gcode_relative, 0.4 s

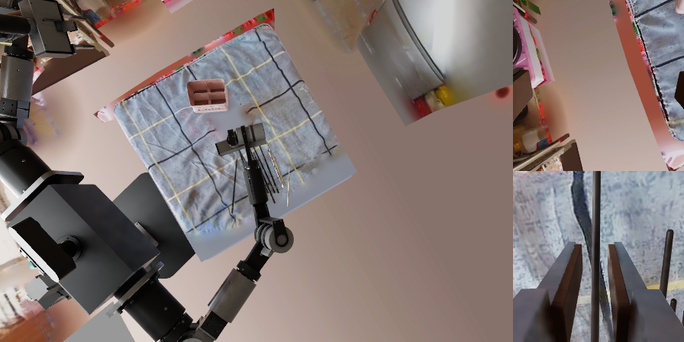R 528 -65 31, 0 0 -100, 91 -42 0, 13. L 431 459 416, 49 -6 -87, -52 -82 -24, 74. Camera 483 -229 1387, 2 3 -100, 71 -70 0

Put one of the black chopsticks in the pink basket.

T1 G91 G1 X-2.0 Y-3.8 Z-8.5
